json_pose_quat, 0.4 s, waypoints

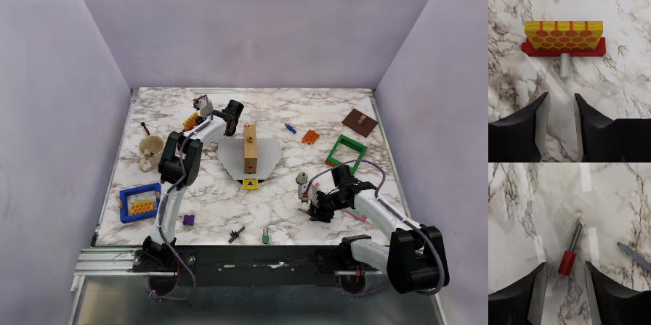R 161 -205 21, 6 61 -79, 99 -11 0, 42. L 513 204 48, 54 68 -50, 78 -62 0, 27. Camera -162 46 951, 50 -1 -87, -1 -100 1
{"right": {"position": [0.161, -0.205, 0.021], "rotation": [0.217, -0.704, -0.632, -0.240], "gripper": 0.042}, "left": {"position": [0.513, 0.204, 0.048], "rotation": [0.216, -0.779, -0.378, -0.451], "gripper": 0.027}}

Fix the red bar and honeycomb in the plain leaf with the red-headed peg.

{"right": {"position": [0.161, -0.206, 0.018], "rotation": [0.214, -0.705, -0.632, -0.240]}, "left": {"position": [0.514, 0.204, 0.048], "rotation": [0.216, -0.779, -0.378, -0.452], "gripper": 0.028}}
